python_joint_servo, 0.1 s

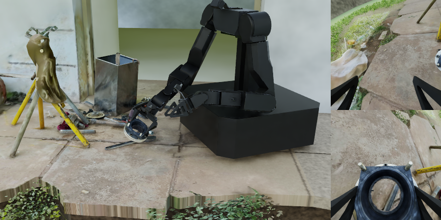R joints -25 5 47 -60 8 -1 33, 519 -10 146, 73 20 -66, 61 -62 49, 94. L joints -4 -12 -4 104 -6 -3 -32, 442 236 291, 92 1 -38, -12 -95 -30, 99. Camera 993 1683 878, -32 -88 -34, -94 34 0
right.servo_j([-0.433, 0.081, 0.823, -1.049, 0.146, -0.022, 0.575])
right.gripper.move(0.094)
left.servo_j([-0.077, -0.206, -0.065, 1.816, -0.100, -0.053, -0.552])
left.gripper.move(0.099)

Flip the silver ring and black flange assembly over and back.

right.servo_j([-0.452, 0.035, 0.785, -0.925, 0.081, 0.003, 0.491])
right.gripper.move(0.054)
left.servo_j([-0.071, -0.203, -0.067, 1.815, -0.102, -0.053, -0.557])
